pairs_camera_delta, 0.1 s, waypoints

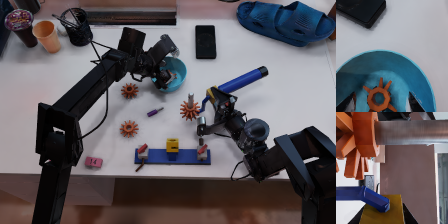R 131 -52 867, -48 -77 42, -4 -46 -89, 34. L 0 -129 945, 64 2 77, 48 77 -42, 50. Camera 843, -3 -46 -89

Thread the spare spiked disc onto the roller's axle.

R: position x=-1 y=+1 z=+0 rotation rx=+0.0 ry=+0.2 rz=+0.3 grip=-10 | L: position x=-7 y=-8 z=-21 rotation rx=+0.3 ry=+0.0 rz=+0.1 grip=+2
